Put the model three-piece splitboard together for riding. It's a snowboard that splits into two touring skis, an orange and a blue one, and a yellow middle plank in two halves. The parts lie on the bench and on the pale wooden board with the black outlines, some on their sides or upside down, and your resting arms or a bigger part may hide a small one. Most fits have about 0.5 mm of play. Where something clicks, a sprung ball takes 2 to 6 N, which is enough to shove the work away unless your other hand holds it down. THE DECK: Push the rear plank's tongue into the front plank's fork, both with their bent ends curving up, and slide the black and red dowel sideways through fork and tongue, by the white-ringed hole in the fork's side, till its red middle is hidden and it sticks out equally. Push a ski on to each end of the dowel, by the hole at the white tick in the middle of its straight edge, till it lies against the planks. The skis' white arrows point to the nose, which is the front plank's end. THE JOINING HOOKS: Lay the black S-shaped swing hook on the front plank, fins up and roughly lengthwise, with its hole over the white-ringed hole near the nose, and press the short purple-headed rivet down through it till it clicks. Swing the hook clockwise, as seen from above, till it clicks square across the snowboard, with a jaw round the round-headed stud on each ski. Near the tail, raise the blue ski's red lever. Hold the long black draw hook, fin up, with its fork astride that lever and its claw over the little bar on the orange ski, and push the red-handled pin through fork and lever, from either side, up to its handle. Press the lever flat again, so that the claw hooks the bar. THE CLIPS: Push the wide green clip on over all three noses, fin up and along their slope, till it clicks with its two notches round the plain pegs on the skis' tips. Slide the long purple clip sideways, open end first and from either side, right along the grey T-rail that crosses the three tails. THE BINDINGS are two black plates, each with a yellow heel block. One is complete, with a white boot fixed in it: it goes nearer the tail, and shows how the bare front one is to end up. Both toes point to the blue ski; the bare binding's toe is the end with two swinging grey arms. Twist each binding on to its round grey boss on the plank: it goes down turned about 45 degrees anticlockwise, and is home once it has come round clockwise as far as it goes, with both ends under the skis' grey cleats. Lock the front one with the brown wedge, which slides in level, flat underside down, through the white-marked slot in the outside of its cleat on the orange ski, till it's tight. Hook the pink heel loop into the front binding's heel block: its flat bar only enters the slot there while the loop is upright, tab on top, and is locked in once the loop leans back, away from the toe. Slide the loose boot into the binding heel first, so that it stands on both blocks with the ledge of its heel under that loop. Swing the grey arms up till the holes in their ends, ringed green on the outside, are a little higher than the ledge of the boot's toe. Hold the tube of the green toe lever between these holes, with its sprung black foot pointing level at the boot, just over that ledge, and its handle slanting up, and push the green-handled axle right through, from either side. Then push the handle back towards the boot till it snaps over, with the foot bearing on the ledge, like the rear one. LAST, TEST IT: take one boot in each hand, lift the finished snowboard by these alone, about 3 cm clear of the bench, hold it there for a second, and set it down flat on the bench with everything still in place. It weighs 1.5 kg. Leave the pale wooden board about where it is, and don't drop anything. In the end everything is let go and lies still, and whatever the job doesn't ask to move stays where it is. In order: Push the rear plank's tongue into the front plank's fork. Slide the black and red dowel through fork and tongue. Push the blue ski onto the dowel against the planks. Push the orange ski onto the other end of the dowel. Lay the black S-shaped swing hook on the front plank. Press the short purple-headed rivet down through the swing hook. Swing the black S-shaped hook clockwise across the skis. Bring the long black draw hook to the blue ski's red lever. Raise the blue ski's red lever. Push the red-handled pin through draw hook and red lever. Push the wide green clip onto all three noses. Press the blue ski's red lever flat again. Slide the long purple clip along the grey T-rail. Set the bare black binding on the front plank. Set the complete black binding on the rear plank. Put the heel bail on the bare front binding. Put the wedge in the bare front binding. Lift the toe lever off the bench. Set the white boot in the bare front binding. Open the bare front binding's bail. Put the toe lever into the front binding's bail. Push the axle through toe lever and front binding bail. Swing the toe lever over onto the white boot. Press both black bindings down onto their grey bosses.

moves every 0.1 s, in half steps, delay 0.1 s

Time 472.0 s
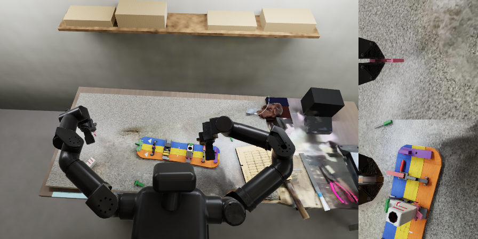C558 R531788389504597523400504497010e601705339 L355816428486594531408500460006e383715344

R373510431478516508491e446584554
R401506431476514508491e455574537
R438504448482508507491e471550520
R472502476492502503491e488524507
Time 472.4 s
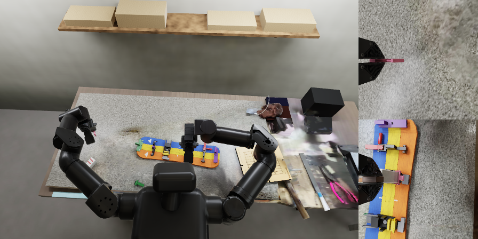C558 R513789378502599511400501506010e593716347 L355816428486594531408500460006e383715344

R493502492
hold
hold
hold
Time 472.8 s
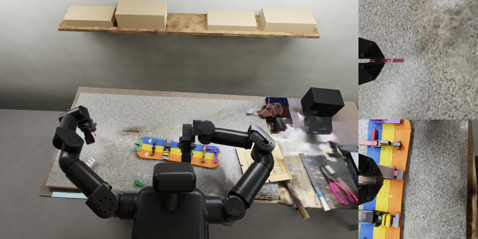C558 R510789376501600509400501506010e591720349 L355816428486594531408500460006e383715344

R488518503e490514507
R460558503500504498491e461546519
R421604492500508498491e426586529
R387634468496508498491e400618525
R374634443494506502491e388628510
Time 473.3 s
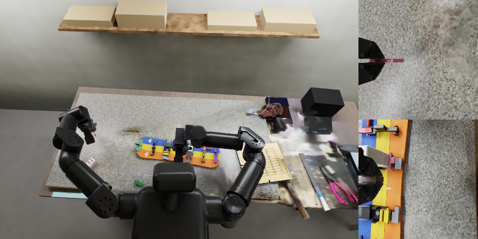C558 R497805377503599511401502511010e580732352 L355816428486594531408500460006e383715344

R381612434494506504491e401612493
R420570446494506504491e433574487
R464532470e471534492
R493510492
